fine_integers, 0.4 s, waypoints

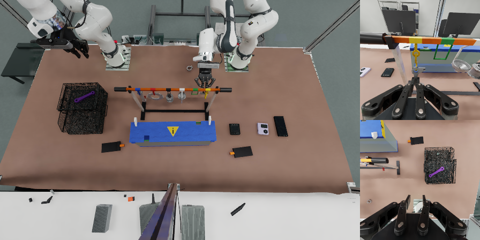R 322 -480 438, 0 0 -100, -1 -100 0, 40. L 406 182 225, 83 1 -56, 2 -100 1, 11. Camera 868 27 1050, -31 0 -95, -1 100 0
32225,-47969,43764,31411,-89,-63,3990,40572,18153,22497,-27700,-319,-14786,1063

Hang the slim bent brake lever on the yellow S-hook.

32206,-47904,43851,31426,-102,-91,4009,40972,18157,22297,-27589,-480,-14815,46
